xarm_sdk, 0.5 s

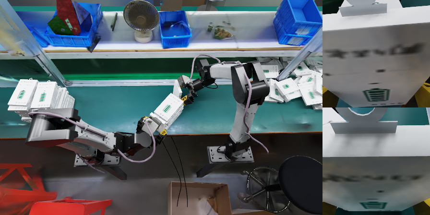R 300 -77 61, -20 85 -49, 98 21 -2, 77. L 126 38 66, 70 -58 -41, -66 -75 -6, 79. Camera -194 40 843, 47 -3 -88, -3 -100 2
right.set_servo_cartesian([300.3, -77.0, 61.3, -177.3, -60.9, 99.8])
right.set_gripper_position(701)
left.set_servo_cartesian([126.1, 38.0, 66.2, -172.3, -65.6, -48.1])
left.set_gripper_position(710)

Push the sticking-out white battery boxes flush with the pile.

right.set_servo_cartesian([266.0, -40.5, 66.6, -173.9, -62.7, 103.8])
right.set_gripper_position(543)
left.set_servo_cartesian([128.0, 36.5, 70.7, -173.4, -66.4, -46.1])
left.set_gripper_position(544)
